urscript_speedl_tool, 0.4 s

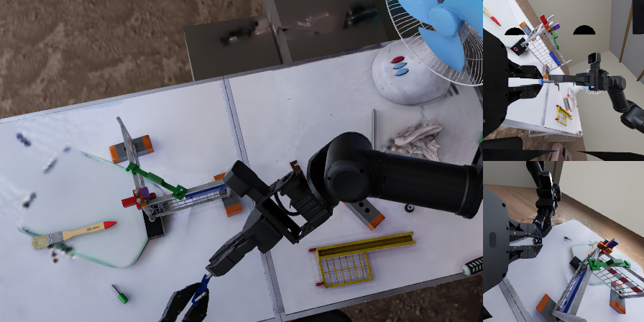R -49 999 140, -63 67 -39, 26 65 71, 19. L -84 1019 91, 53 24 81, 74 35 -58, 14. Camera 1112, 0 94 34, 100 0 0

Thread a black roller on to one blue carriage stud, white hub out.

speedl(in_tool([-0.004, 0.001, -0.001, 0.00, 0.00, 0.00]), a=5) # right
rq_move(255) # right
speedl(in_tool([0.001, -0.001, 0.001, 0.00, 0.00, 0.00]), a=5) # left
rq_move(255) # left
